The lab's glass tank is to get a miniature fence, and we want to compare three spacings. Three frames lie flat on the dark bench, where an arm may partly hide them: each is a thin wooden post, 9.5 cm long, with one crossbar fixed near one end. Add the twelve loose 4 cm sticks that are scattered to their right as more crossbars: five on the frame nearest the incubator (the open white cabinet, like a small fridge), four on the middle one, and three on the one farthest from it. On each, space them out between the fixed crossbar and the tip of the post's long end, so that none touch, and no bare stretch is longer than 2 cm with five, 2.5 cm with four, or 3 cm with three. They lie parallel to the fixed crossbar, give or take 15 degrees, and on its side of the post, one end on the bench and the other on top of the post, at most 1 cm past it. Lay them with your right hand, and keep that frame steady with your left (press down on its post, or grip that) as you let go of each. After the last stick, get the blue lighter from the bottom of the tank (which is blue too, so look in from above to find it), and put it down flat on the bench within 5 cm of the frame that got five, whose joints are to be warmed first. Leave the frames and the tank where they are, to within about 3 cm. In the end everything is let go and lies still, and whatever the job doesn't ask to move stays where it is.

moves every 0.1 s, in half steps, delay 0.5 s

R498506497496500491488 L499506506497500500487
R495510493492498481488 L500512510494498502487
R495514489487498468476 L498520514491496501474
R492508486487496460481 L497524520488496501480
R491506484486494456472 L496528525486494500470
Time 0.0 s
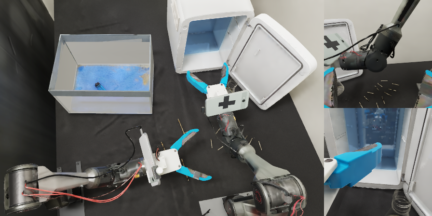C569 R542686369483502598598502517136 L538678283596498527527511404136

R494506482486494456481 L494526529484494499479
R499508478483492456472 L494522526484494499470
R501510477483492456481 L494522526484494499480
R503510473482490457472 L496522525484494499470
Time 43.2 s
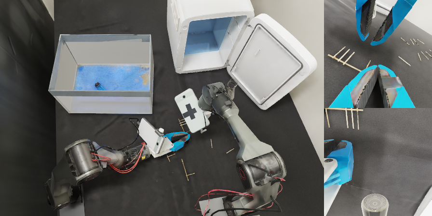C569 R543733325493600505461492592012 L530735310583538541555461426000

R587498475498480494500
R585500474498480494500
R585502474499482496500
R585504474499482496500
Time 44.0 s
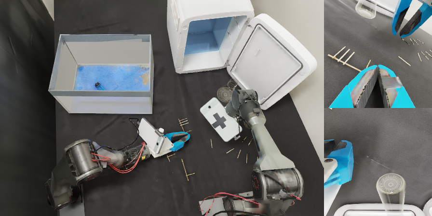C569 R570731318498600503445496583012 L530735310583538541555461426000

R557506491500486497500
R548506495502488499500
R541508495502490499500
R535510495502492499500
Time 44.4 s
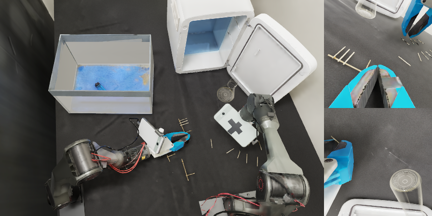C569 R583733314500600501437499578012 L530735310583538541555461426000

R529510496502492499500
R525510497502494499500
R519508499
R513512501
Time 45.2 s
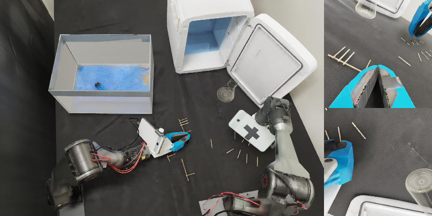C569 R593734311500600499430501572012 L530735310583538541555461426000

R507508503
R508506504
R507506503
R506506501
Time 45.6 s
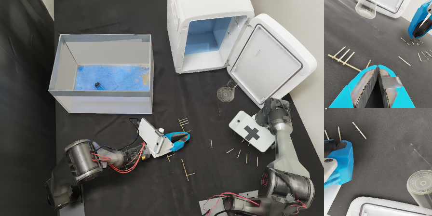C569 R594736311501600499430501572012 L530735310583538541555461426000

R504504502
hold
hold
hold
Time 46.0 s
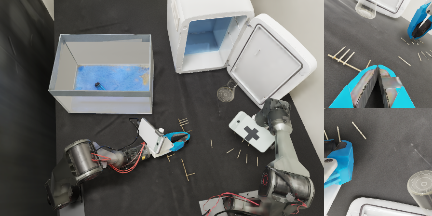C569 R594736311501600499430501572012 L530735310583538541555461426000

hold
R500506500
R500512500
R500516500
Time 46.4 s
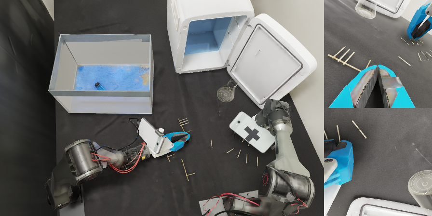C569 R595737311501600500430501571012 L530735310583538541555461426000

R498518501
R498512501
R500508503
R500508503
R500508503
R500508503
R500508503
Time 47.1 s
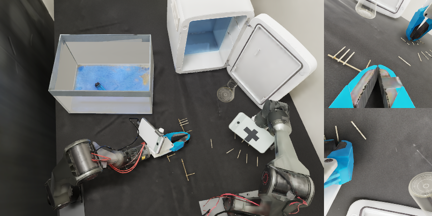C569 R595738311501600500430501571012 L530735310583538541555461426000

R498508501
R498508501
R500508503
R500508503
R500508503
R500508503
R500508503
R500508503500500500487
R498508501500500500487
R499504498
R499504498
R499504498
R499504498
R499492498
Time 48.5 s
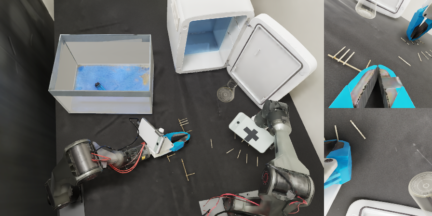C569 R595739311501600500430501571001 L530735310583538541555461426000

R499480498
R480476502500504500500
R460474509500508500500
R438470512503512500500
R424466514504516502500
R418464516504518502500
R415464519505518504500
R412464518505518504500
R411468516506518505500
R410470515505520507500
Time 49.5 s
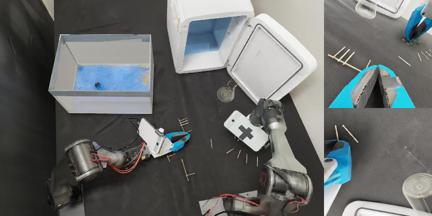C569 R588738313501600500433501574001 L530735310583538541555461426000

R410472515503520508500
R410474515501520509500
R410478512500518507500
R411482509499518508500
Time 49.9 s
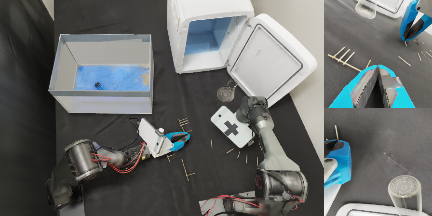C569 R574736316501600502440499580001 L530735310583538541555461426000

R410484508499518508500
R410484508499518508500
R408486509499518508500
R413486508499518508500
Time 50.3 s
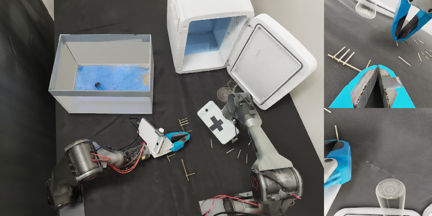C569 R562734319499600504447496584001 L530735310583538541555461426000

R421488507497516510500
R436486504499514508500
R445486502497510507500
R454484501499510506500
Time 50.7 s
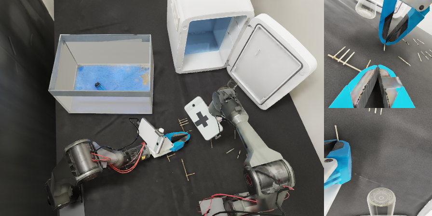C569 R549735322497600504454495589001 L530735310583538541555461426000

R458484503499508506500
R463484499499506506500
R468484500499504506500
R479488498498504504500
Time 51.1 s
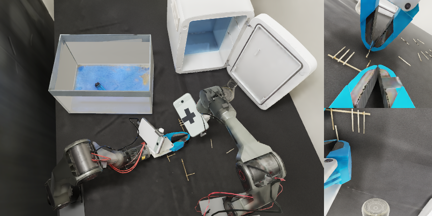C569 R538736323494600504461494592001 L530735310583538541555461426000

R483492497497502502500
R486490498
R486490498
R489490498498502501500
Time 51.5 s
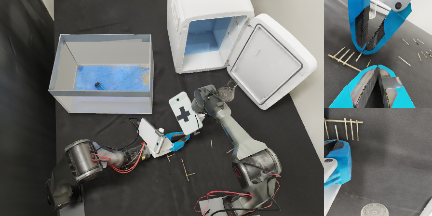C569 R534737324493600504464494593001 L530735310583538541555461426000

R489490498
R487490499
R489488498
R489488498
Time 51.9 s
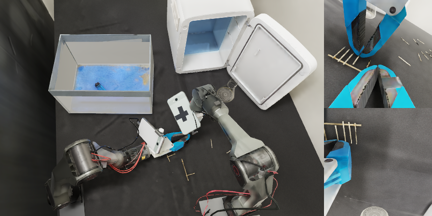C569 R534739324493600502464496593001 L530735310583538541555461426000

R490488497
R490488497
R490488497
R492488499
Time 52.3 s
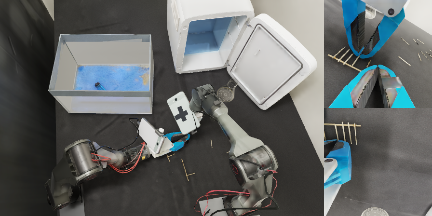C569 R533739324493600502465496593001 L530735310583538541555461426000

R493490497
R497492495
R499494496
R500496497
R500496500
R500496503
R500496503
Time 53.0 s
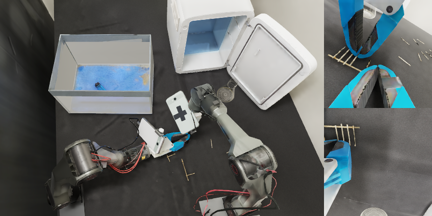C569 R532738324493600502465496594001 L530735310583538541555461426000

hold
hold
hold
hold
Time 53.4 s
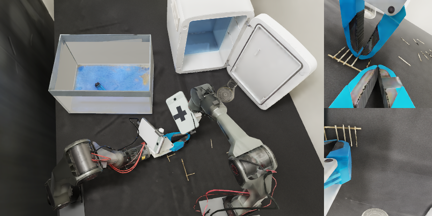C569 R532738324493600502465496594001 L530735310583538541555461426000

hold
R500500500500500500514
R500500500500500500508
hold
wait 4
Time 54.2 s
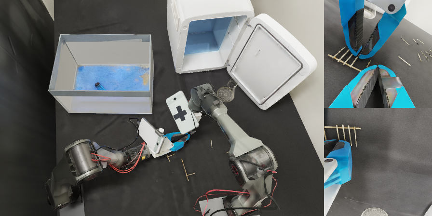C569 R532738324493600502465496594008 L530735310583538541555461426000

R498496501
R500490503503500500500
R510482507504504502500
R521478509505508504500
R540482501504500499506
R559488493502494496506
R578496482500484493500
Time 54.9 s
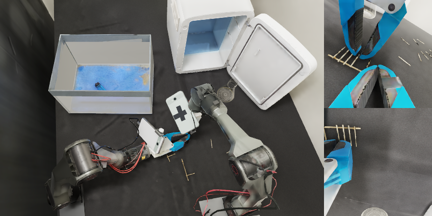C569 R532737324493600502465495594007 L530735310583538541555461426000

R589498476499478491500
R597500475499476491500
R600500475499474488500
R600500475499474488500
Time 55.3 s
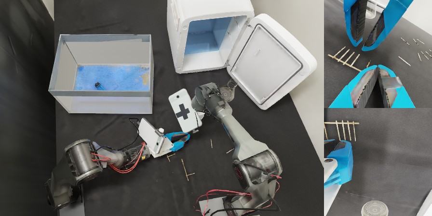C569 R535733325491599506466491594012 L530735310583538541555461426000

R597502475499474488500
R597504475499474491500
R599504474499474491500
R599506474499474491500
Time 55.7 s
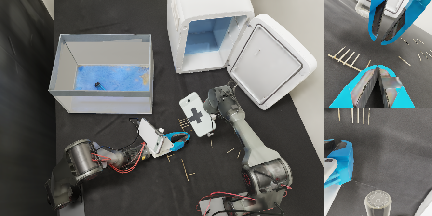C569 R548731322493600505456492589012 L530735310583538541555461426000

R596508473497474490500
R595510474496474491500
R596510476496474491500
R596512476497474492500
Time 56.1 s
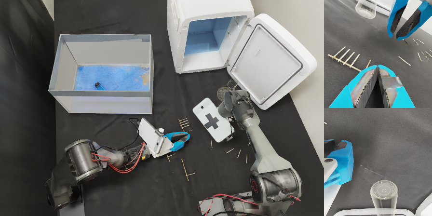C569 R564730318496600505443494582012 L530735310583538541555461426000

R596514473495474493500
R590516475497474495500
R581514479497476495500
R567514484497480495500
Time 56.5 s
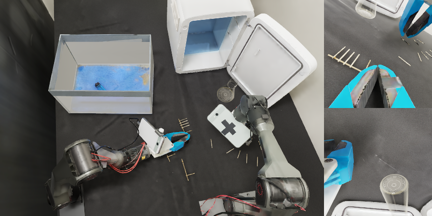C569 R576731315498600504434496575012 L530735310583538541555461426000

R556512489499484496500
R549514492498488497500
R543516492498490497500
R536516492498490497500
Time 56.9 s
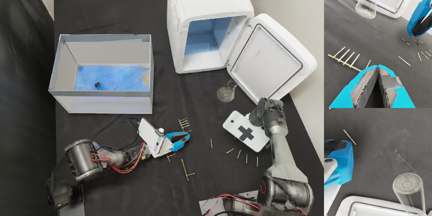C569 R590732311499600501424499565012 L530735310583538541555461426000

R533514494499492498500
R528514495499494498500
R520520498
R514526500
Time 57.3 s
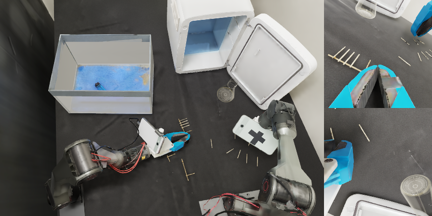C569 R595733309499600501421499561012 L530735310583538541555461426000

R512530499
R510526497
R512518499
R512514499
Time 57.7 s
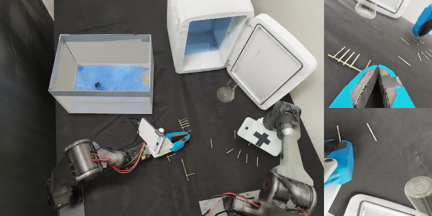C569 R598733308499600500419499558012 L530735310583538541555461426000

R510512500
R510512500
R510512500
R509510499
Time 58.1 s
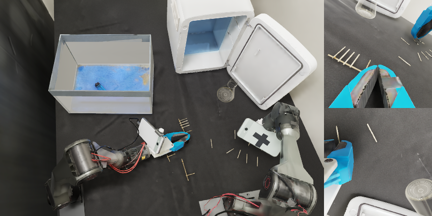C569 R598735308499600500419499558012 L530735310583538541555461426000

R508506497
R503504498
hold
hold
hold
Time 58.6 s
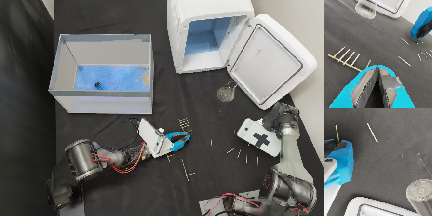C569 R599736309500600500419500558012 L530735310583538541555461426000

hold
R500504500
R500510500
R500516500
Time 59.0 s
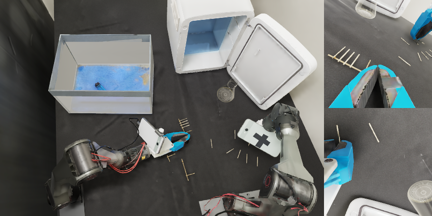C569 R600737308500600500418500558012 L530735310583538541555461426000

R500518500
R500512503
R500508503
R498508501
R500508503
R500508503
R498508501
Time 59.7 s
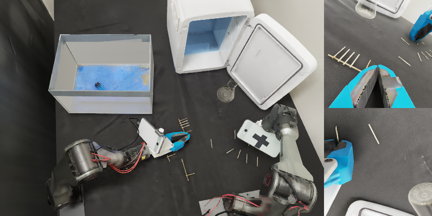C569 R600738308500600500418500558012 L530735310583538541555461426000

R498508501
R500508503
R500508503
R500508503
R500508503
R500508503
R500508503
R501508502500500500487
R501508502500500500487
R499504498
R499504498
R499504498
R499504498
R499492498
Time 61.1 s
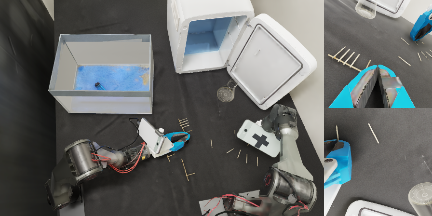C569 R600739309500600500418500558001 L530735310583538541555461426000

R499480498
R477476502500506500500
R457474508500510500500
R433470513502518499500
R420464515503522500500
R414462517506524501500
R414462517506524501500
R411462519505526504500
R410464518505526504500
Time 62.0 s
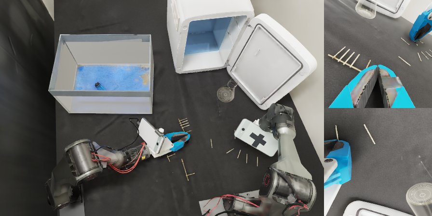C569 R595739309501600500420501561001 L530735310583538541555461426000

R407466517505526507500
R404470514503526508500
R404474514501526509500
R405478511500526507500
